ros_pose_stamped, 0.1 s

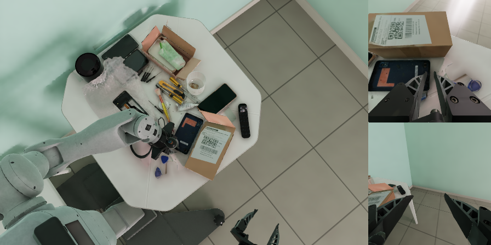R 458 -301 196, 93 25 -28, 26 -96 2, 82. L 375 71 32, 23 -48 -85, -90 -44 0, 22. Camera 333 -39 1216, 11 14 -98, 79 -61 0
right_pose: {position: {x: 0.4577, y: -0.3014, z: 0.1955}, orientation: {x: -0.793, y: -0.112, z: -0.594, w: 0.072}}
right_gripper: {position: 0.0822}
left_pose: {position: {x: 0.3749, y: 0.0713, z: 0.0316}, orientation: {x: 0.815, y: -0.510, z: 0.234, w: 0.147}}
left_gripper: {position: 0.0216}

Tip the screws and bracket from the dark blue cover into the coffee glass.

left_pose: {position: {x: 0.3761, y: 0.0678, z: 0.0281}, orientation: {x: 0.814, y: -0.510, z: 0.235, w: 0.147}}
left_gripper: {position: 0.0212}
